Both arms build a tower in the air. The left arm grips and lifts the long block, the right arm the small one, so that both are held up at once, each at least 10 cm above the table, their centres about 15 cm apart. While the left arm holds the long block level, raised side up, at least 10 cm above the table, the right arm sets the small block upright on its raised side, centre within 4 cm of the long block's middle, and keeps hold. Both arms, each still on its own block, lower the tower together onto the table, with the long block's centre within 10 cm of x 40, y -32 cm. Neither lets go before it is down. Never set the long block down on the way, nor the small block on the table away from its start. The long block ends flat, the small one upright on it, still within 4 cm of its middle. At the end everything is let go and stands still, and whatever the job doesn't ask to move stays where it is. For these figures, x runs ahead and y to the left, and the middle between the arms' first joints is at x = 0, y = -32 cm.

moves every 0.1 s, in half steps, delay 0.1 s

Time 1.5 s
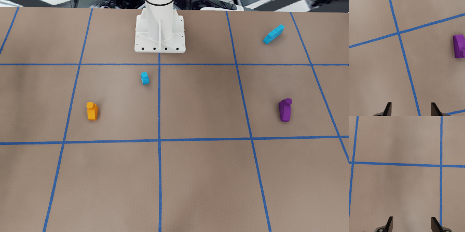C567 R329642335500600493400500495069 L691641363506600503403505523070

R549506513504512502500 L482506527503506499500
R549508513504512502500 L482506527503506499500
R549508513504512500500 L482506529503506499500
R549508513504512500500 L482506529502506501500
R549508513504512500500 L480508528504506502500
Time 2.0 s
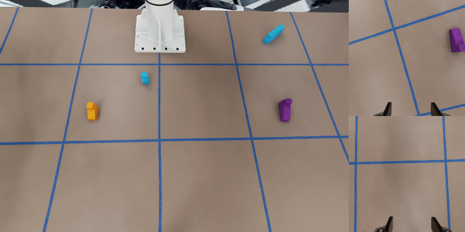C567 R336643337499600496400499501069 L688642367507600504404505526070

R548506515504512500500 L480508528504506502500
R548506515504512500500 L480508528504508500500
R548506515504512500500 L481506527503508499500
R549506513504512500500 L482506527503508499500
R549508513504512500500 L482506527503506499500
